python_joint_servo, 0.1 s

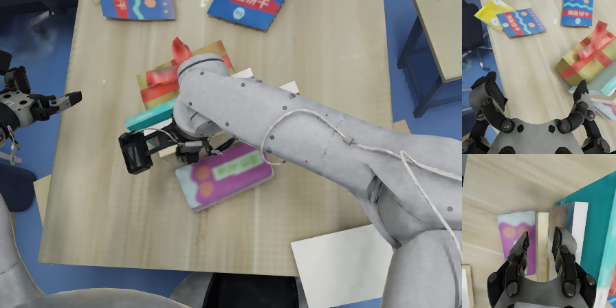R joints -16 -75 1 -79 -39 -46 44, 363 104 137, -13 50 -86, 90 42 10, 42. L joints 83 -85 -116 -117 60 -34 -70, 459 338 236, 78 -24 -58, -28 -96 2, 121. Camera 191 -176 842, 22 23 -95, 9 -97 -21
right.servo_j([-0.273, -1.317, 0.026, -1.383, -0.680, -0.798, 0.761])
right.gripper.move(0.042)
left.servo_j([1.445, -1.482, -2.033, -2.033, 1.048, -0.593, -1.218])
left.gripper.move(0.121)

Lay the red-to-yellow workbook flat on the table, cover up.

right.servo_j([-0.261, -1.269, 0.023, -1.389, -0.694, -0.826, 0.739])
